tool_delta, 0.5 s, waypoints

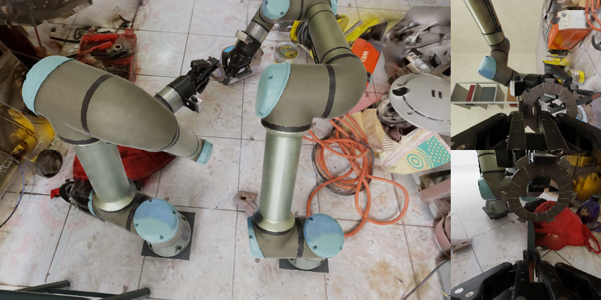R 17 781 681, -55 58 -61, -74 0 67, 11. L -23 667 648, 66 0 75, 0 100 0, 17. Camera 1042, 2 89 45, 100 -2 0

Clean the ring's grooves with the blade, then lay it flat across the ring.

R450428462500472500489 L532540478471500500483
